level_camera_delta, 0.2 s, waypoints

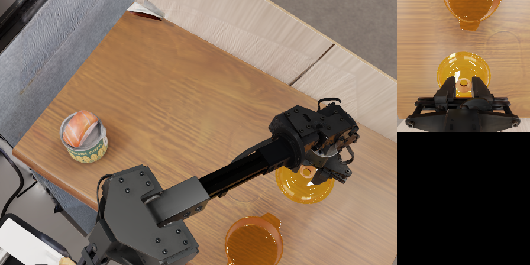R 158 765 276, -1 100 0, -84 -1 54, 23. Camera 845, 0 92 40, 100 0 0

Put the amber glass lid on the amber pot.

R472489460499507498477
